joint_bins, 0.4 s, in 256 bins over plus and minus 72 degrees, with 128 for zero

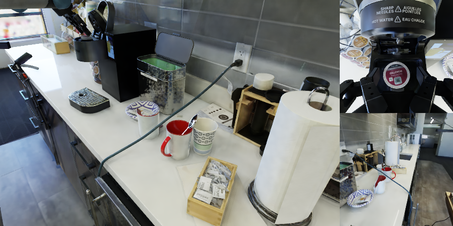R joints -149 -67 71 -124 -107 26, 624 441 326, 56 0 -83, 0 -100 0, 64. Camera 227 -578 528, 57 63 -52, 75 -66 2

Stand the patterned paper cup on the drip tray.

117 113 145 123 134 118 193
